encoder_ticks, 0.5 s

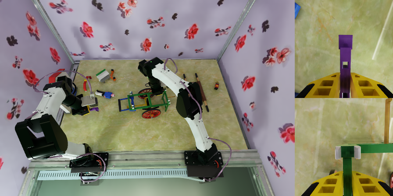R joints 38 135 127 -88 13 116, 372 -80 102, 5 -25 -97, -98 -18 0, 10. L joints 14 84 62 -66 15 89, 250 328 113, 8 -24 -97, -96 -27 -1, 12. Camera -106 -5 847, 50 -1 -86, -1 -100 0
2475,3583,3495,1042,2197,3372,10,2202,3006,2748,1297,2217,3062,12

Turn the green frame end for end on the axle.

2481,3608,3542,1052,2232,3209,0,2202,3006,2748,1297,2217,3062,0
